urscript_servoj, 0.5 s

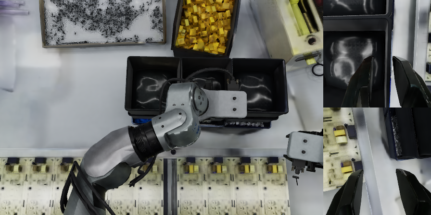R joints -53 -94 65 10 40 -16 56, 256 -254 150, 21 47 -86, 98 -17 15, 36. L joints -94 10 -58 26 -5 64 -64, 325 -80 171, 11 -37 -92, -99 0 -12, 22. Camera 147 8 886, 25 2 -97, 3 -100 -1
servoj([-0.9213, -1.6485, 1.1277, 0.1709, 0.6987, -0.2736, 0.9794]) # right
rq_move(144) # right
servoj([-1.6457, 0.1738, -1.0074, 0.4612, -0.0909, 1.1181, -1.1228]) # left
rq_move(187) # left

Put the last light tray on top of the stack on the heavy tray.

rq_move(141) # right
servoj([-1.6924, 0.3054, -0.9781, 0.2363, -0.1228, 1.2830, -1.2045]) # left
rq_move(139) # left
